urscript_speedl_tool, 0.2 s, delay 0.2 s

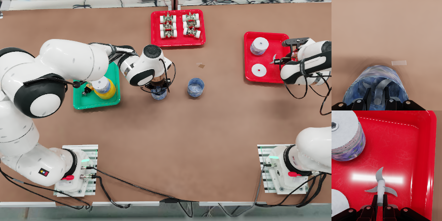R 606 1007 604, -4 91 40, 100 1 9, 11. L -70 1003 448, 0 100 0, 99 0 13, 25. Camera 1051, -3 95 31, 100 3 0

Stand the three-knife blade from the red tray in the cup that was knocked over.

speedl(in_tool([0.013, -0.187, -0.119, -0.01, -0.72, -0.02]), a=5) # right
rq_move(255) # right
speedl(in_tool([0.018, -0.024, -0.167, -0.25, -0.02, -0.01]), a=5) # left
rq_move(135) # left
